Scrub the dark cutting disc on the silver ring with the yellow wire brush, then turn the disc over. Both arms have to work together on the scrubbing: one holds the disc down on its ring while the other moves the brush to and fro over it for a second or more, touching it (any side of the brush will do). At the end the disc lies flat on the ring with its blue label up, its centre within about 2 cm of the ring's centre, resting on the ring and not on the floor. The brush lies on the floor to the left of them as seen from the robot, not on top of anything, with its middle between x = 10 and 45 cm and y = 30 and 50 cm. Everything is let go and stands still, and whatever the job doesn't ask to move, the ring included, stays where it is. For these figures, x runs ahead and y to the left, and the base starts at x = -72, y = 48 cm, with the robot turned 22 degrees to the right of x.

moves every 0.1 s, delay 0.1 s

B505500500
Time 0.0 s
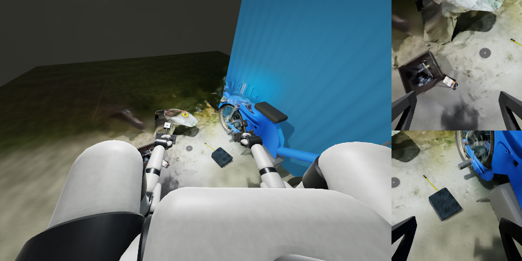C547 R587652383512564576598479501089e577602264 L450658380489567573598519497089e459603264

L501503499 B510499504
L501503499 B515499507
B518499508
B519498509
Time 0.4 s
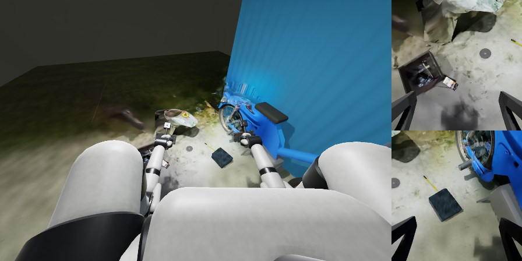C547 R587652383512564576598479501089e577602264 L450658380489567573598519497089e459603264

B519498509
B519498509
B519498509
B519498509
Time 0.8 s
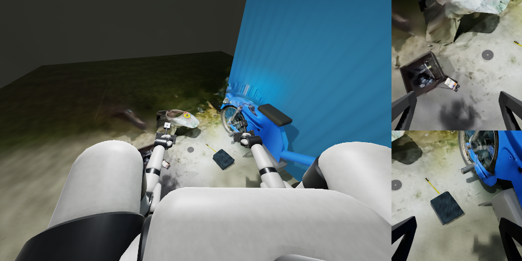C547 R587652383512564576598479501089e577602264 L450658380489567573598519497089e459603264

B519497509
B519497509
B519497509
B519498509
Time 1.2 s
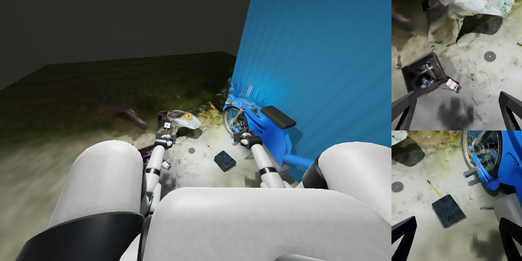C547 R587652383512564576598479501089e577602264 L450658380489567573598519497089e459603264

B519498509
B519498509
B520498509
B520497509
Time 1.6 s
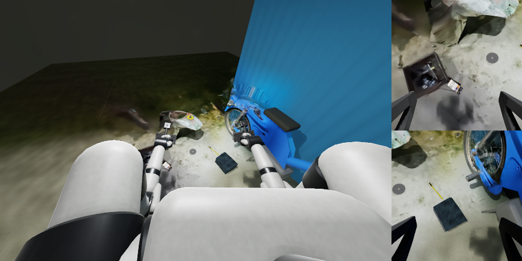C547 R587652383512564576598479501089e577602264 L450658380489567573598519497089e459603264

B520497509
B519497509
B519498509
B519498509
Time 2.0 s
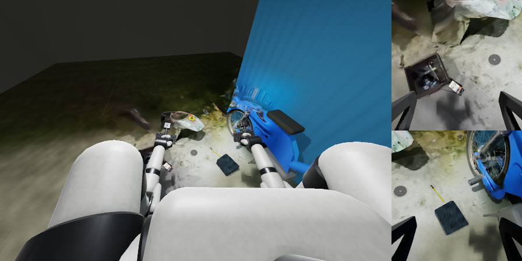C547 R587652383512564576598479501089e577602264 L450658380489567573598519497089e459603264

B519498509
B519498509
B519498509
B519498509
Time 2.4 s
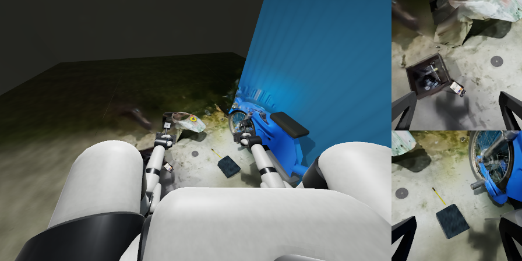C547 R587652383512564576598479501089e577602264 L450658380489567573598519497089e459603264

B519498509
B519498509
B519498509
B519498509
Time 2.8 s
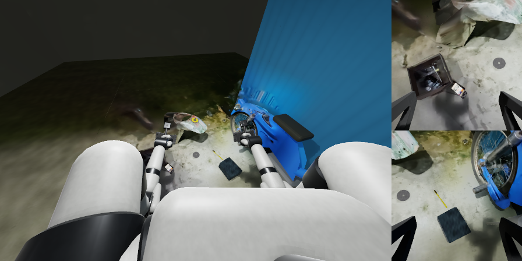C547 R587652383512564576598479501089e577602264 L450658380489567573598519497089e459603264

B519499509
B519499509
B519499509
B519499509
